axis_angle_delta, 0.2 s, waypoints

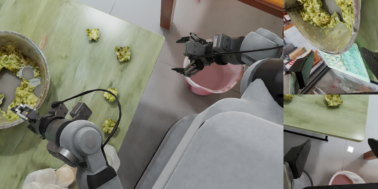R 216 -307 626, 62 19 -76, 40 -91 9, 88. L 489 109 699, 73 20 -65, -68 26 -69, 71. Camera 141 11 1707, 9 -14 -99, -85 -53 0

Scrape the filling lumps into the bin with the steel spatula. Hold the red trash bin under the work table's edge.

right position: -1.3 0.3 -1.9; rotation: -0.45 0.76 0.47 2.2; gripper: 7.9
left position: 0.0 0.2 -0.4; rotation: 0.85 0.52 0.02 0.6; gripper: 6.3
